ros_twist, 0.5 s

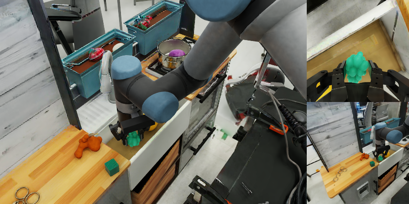R 645 38 -41, -1 0 -100, 44 90 0, 41. Camera 241 406 660, 46 -54 -70, -76 -65 0

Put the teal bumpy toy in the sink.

twist: {linear: {x: 0.000, y: 0.000, z: -0.055}, angular: {x: 0.00, y: 0.00, z: 0.00}}
gripper: {position: 0.000}
